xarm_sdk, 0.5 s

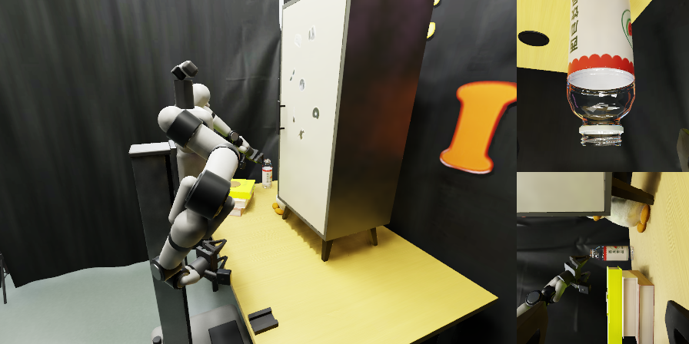R 46 -191 130, 85 53 0, 0 0 -100, 66. L 441 483 203, 66 24 -71, -34 94 0, 89. Camera -110 -893 672, 35 87 -34, 93 -37 0
right.set_servo_cartesian([46.2, -191.0, 130.4, -89.8, 0.0, -58.1])
right.set_gripper_position(623)
left.set_servo_cartesian([440.6, 483.1, 203.0, 179.6, 44.8, -160.5])
left.set_gripper_position(838)

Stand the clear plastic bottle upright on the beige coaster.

right.set_servo_cartesian([46.3, -190.9, 130.5, -89.8, -0.1, -58.1])
right.set_gripper_position(624)
left.set_servo_cartesian([484.7, 501.6, 158.0, 179.6, 44.9, -160.5])
left.set_gripper_position(845)
